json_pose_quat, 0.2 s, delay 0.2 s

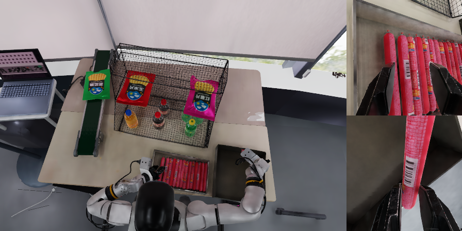R 239 -448 92, 18 -30 -94, 63 -70 35, 16. L 217 21 68, 60 -54 -59, -19 -82 55, 37. Camera -10 -43 1113, 44 1 -90, 5 -100 1
{"right": {"position": [0.239, -0.448, 0.092], "rotation": [0.176, 0.921, 0.346, 0.030], "gripper": 0.016}, "left": {"position": [0.217, 0.021, 0.068], "rotation": [0.304, 0.892, 0.007, 0.334], "gripper": 0.037}}

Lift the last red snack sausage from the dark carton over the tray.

{"right": {"rotation": [0.175, 0.921, 0.346, 0.030], "gripper": 0.000}, "left": {"position": [0.217, 0.020, 0.070], "rotation": [0.308, 0.891, 0.007, 0.335], "gripper": 0.038}}
